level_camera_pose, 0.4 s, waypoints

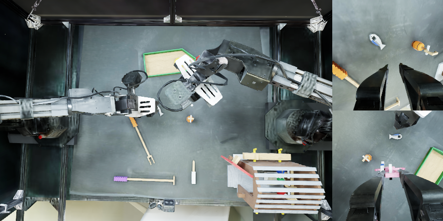R 43 635 95, -33 90 -27, -63 0 78, 20. L -66 763 51, 47 88 2, 88 -47 1, 16. Camera 870, -2 100 7, 100 2 0
R511659274467590473437500578020 L483691263547588502588453501016

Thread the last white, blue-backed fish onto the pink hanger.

R511659274467590473437500578000 L484696263527596501593473526017
